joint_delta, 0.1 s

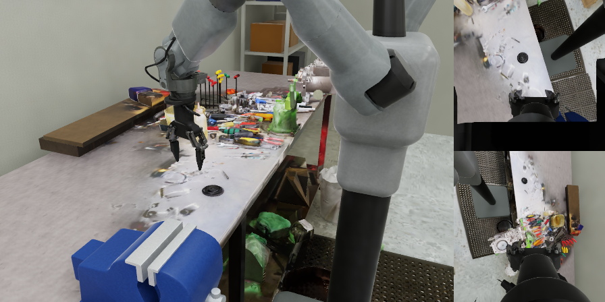R joints -39 -80 -3 94 74 24 -82, 285 -470 526, 32 -3 -95, 94 -8 32, 89. L joints 101 60 -56 -103 -51 14 55, 436 212 177, -2 -4 -100, -96 29 1, 85. Camera -16 1006 611, 36 -84 -40, -92 -39 0

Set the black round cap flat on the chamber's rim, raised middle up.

R500500500500500500500501 L483487509501506490514501
